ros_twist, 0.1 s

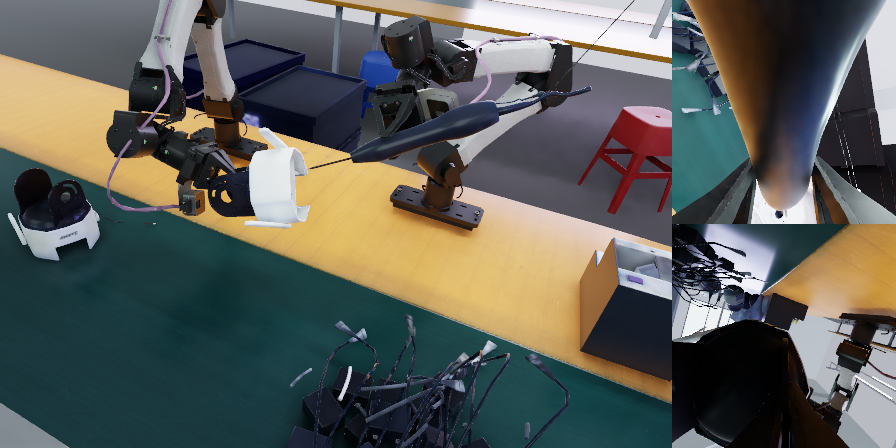R 317 -10 154, -15 93 -32, -91 -26 -33, 3. L 246 228 270, 95 14 -28, 31 -31 90, 35. Camera 881 421 580, -75 -32 -58, -44 90 7

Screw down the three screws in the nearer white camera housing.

right_twist: {linear: {x: 0.004, y: 0.002, z: 0.003}, angular: {x: 0.02, y: -0.02, z: 0.03}}
right_gripper: {position: 0.000}
left_twist: {linear: {x: 0.000, y: -0.002, z: 0.004}, angular: {x: 0.00, y: 0.00, z: 0.00}}
left_gripper: {position: 0.000}
